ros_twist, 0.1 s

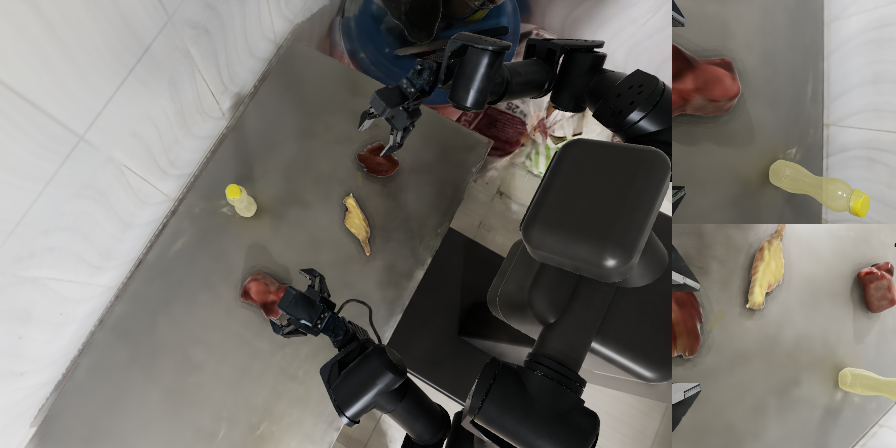R 403 -137 127, 23 55 -80, 93 -36 2, 70. L 400 260 112, 77 -2 -63, -2 -100 1, 107. Camera 282 245 1055, 10 -18 -98, -86 -50 0

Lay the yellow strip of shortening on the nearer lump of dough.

right_twist: {linear: {x: -0.014, y: 0.050, z: -0.007}, angular: {x: -0.08, y: 0.05, z: 0.22}}
right_gripper: {position: 0.069}
left_twist: {linear: {x: 0.028, y: 0.026, z: 0.003}, angular: {x: 0.05, y: 0.00, z: 0.06}}
left_gripper: {position: 0.107}
